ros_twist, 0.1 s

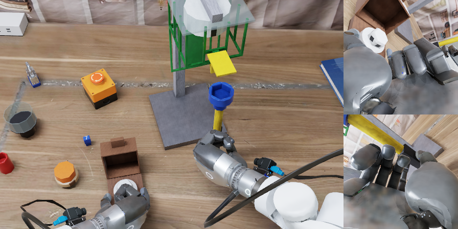R 525 -61 110, 98 -7 -20, -8 -100 -4, 18, tips -45 -146 237, -46 -176 237, -11 -127 172, 11 -127 167, 23 -134 139. L 409 149 46, 94 23 -26, 24 -97 0, 68, tips -82 126 220, -82 209 221, -32 148 127, -13 150 125, 2 166 111. Camera -5 -6 892, 60 6 -80, 7 -100 -2

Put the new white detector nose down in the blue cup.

right_twist: {linear: {x: 0.000, y: 0.000, z: 0.000}, angular: {x: 0.00, y: 0.00, z: 0.00}}
right_gripper: {position: 0.000}
right_thumb: {thumb_x: 0.000, thumb_y: 0.000, thumb_z: 0.000}
right_index: {index_x: 0.000, index_y: 0.000, index_z: 0.000}
right_middle: {middle_x: 0.000, middle_y: 0.000, middle_z: 0.000}
right_ring: {ring_x: 0.000, ring_y: 0.000, ring_z: 0.000}
right_little: {little_x: 0.000, little_y: 0.000, little_z: 0.000}
left_twist: {linear: {x: 0.025, y: 0.008, z: -0.007}, angular: {x: 0.00, y: 0.00, z: 0.00}}
left_gripper: {position: 0.070}
left_thumb: {thumb_x: 0.000, thumb_y: 0.000, thumb_z: 0.000}
left_index: {index_x: 0.000, index_y: 0.000, index_z: 0.000}
left_middle: {middle_x: 0.000, middle_y: 0.000, middle_z: 0.000}
left_ring: {ring_x: 0.000, ring_y: 0.000, ring_z: 0.000}
left_little: {little_x: 0.000, little_y: 0.000, little_z: 0.000}
